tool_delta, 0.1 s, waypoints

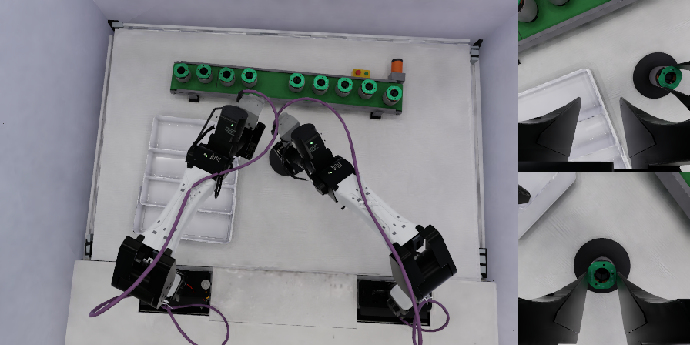R 84 996 209, -43 77 47, 75 1 66, 39. L -44 948 245, 30 77 57, 89 0 -46, 56. Camera 1064, 0 99 15, 100 0 0

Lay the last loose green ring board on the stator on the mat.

R501501499499500500517 L500500500501500501500
